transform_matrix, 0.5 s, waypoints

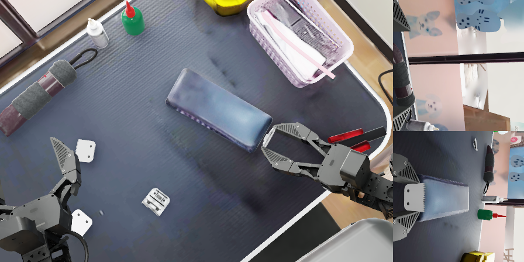R 251 -177 24, 81 39 -44, 44 -90 0, 45. L 478 228 165, 95 -15 -26, -16 -99 0, 108. Camera 203 43 960, 16 -10 -98, -55 -83 0
right matrix: 0.396 0.436 0.808 0.251 0.196 -0.900 0.389 -0.177 0.897 0.004 -0.442 0.024; gripper: 0.045
left matrix: 0.262 -0.159 0.952 0.478 -0.041 -0.987 -0.153 0.228 0.964 0.001 -0.265 0.165; gripper: 0.108

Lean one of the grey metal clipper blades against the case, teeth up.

right matrix: 0.390 0.435 0.812 0.253 0.186 -0.901 0.393 -0.176 0.902 -0.002 -0.432 0.023; gripper: 0.058
